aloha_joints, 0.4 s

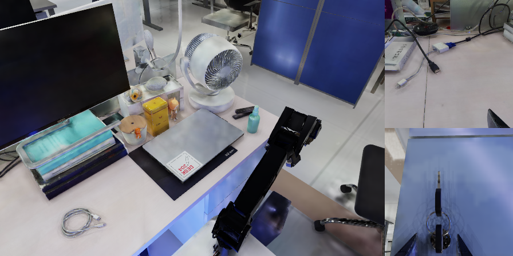R joints -83 156 121 -49 -42 99, 175 -795 135, 64 3 -77, -2 100 2, 30. L joints 1 1 -1 -6 4 3, 241 283 339, 98 -9 -19, -9 -100 -1, 87. Camera -155 -34 921, 55 -51 -67, -68 -73 0
[0.012, 0.024, -0.015, -0.106, 0.073, 0.048, 1.00, -1.454, 2.723, 2.117, -0.860, -0.735, 1.725, 0.35]

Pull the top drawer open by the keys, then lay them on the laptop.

[0.012, 0.024, -0.015, -0.106, 0.073, 0.048, 1.00, -1.452, 2.724, 2.118, -0.862, -0.728, 1.727, 0.00]
